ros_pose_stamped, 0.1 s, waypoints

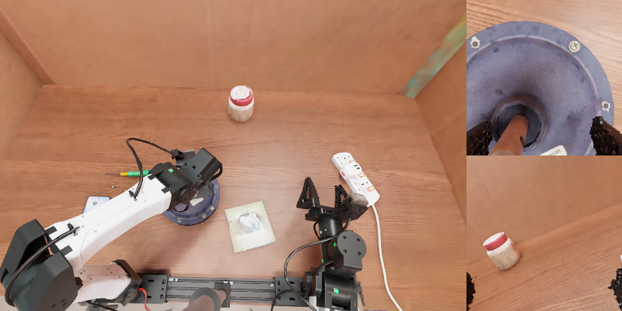R 245 -266 201, 100 -2 -2, -3 -93 -37, 97. L 269 93 122, 41 7 -91, 21 -98 2, 69. Camera -14 -22 825, 48 0 -88, 2 -100 1
right_pose: {position: {x: 0.2448, y: -0.2661, z: 0.2012}, orientation: {x: -0.698, y: 0.144, z: -0.690, w: 0.125}}
right_gripper: {position: 0.0968}
left_pose: {position: {x: 0.2687, y: 0.0928, z: 0.1225}, orientation: {x: -0.972, y: -0.105, z: -0.212, w: 0.011}}
left_gripper: {position: 0.0689}

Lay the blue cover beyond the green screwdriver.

right_pose: {position: {x: 0.2448, y: -0.2661, z: 0.2013}, orientation: {x: -0.698, y: 0.144, z: -0.690, w: 0.125}}
left_pose: {position: {x: 0.2683, y: 0.1078, z: 0.1074}, orientation: {x: -0.971, y: -0.112, z: -0.209, w: 0.036}}
left_gripper: {position: 0.0681}
